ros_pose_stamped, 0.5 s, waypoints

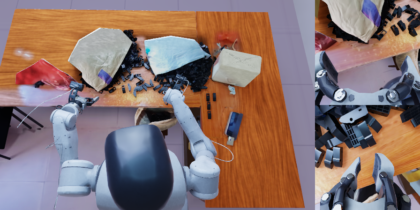R 513 -186 52, 47 -16 -87, -43 -90 -7, 24. L 450 336 185, 76 -24 -60, -27 -96 4, 126. Camera 25 -49 1323, 30 -1 -95, 1 -100 1
right_pose: {position: {x: 0.5134, y: -0.1859, z: 0.0520}, orientation: {x: 0.941, y: -0.221, z: 0.256, w: 0.025}}
right_gripper: {position: 0.0236}
left_pose: {position: {x: 0.4498, y: 0.3361, z: 0.1848}, orientation: {x: 0.888, y: -0.114, z: 0.439, w: 0.077}}
left_gripper: {position: 0.1262}

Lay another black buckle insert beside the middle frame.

right_pose: {position: {x: 0.5210, y: -0.0992, z: 0.0467}, orientation: {x: 0.933, y: -0.263, z: 0.241, w: 0.032}}
